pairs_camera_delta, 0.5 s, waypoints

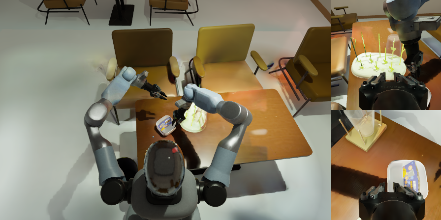R 59 109 1318, -32 73 61, -65 -63 42, 21. L 3 -82 1284, 77 45 45, -15 82 -56, 22. Camera 1234, 1 -56 -83

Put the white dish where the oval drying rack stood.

R: position x=-18 y=+40 z=+31 rotation rx=-0.2 ry=+0.8 rz=+0.7 grip=+2 | L: position x=+0 y=+0 z=+0 grip=+1
